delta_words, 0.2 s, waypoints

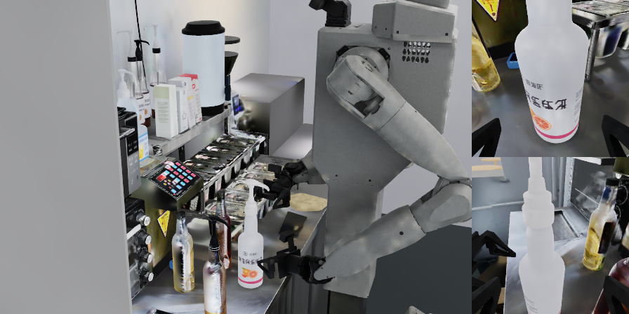R 95 809 1762, -56 19 -81, -82 0 57, 89. L 110 935 1597, -67 23 71, 73 6 68, 88. Camera 1066, 0 34 94, 100 0 0

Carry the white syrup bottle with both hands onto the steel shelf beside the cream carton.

R left 4 down 2 near 14 ccw 3 L right 8 down 8 away 4 tipaway 4 ccw 2 tipleft 1
